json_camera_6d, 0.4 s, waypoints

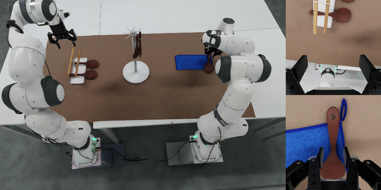R 531 -306 1360, 3 42 91, 99 12 -9, 42. L -455 -290 1048, 5 60 80, 98 -17 7, 88. Camera 1156, -2 -43 -90
{"right": {"position": [0.531, -0.306, 1.360], "rotation": [0.147, -0.898, 0.415, 0.989, 0.122, -0.086], "gripper": 0.042}, "left": {"position": [-0.455, -0.290, 1.048], "rotation": [-0.173, -0.784, 0.597, 0.984, -0.167, 0.066], "gripper": 0.088}}

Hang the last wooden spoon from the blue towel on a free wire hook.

{"right": {"position": [0.531, -0.299, 1.377], "rotation": [0.152, -0.896, 0.416, 0.988, 0.127, -0.088], "gripper": 0.042}, "left": {"position": [-0.455, -0.290, 1.048], "rotation": [-0.173, -0.784, 0.597, 0.984, -0.167, 0.066], "gripper": 0.088}}
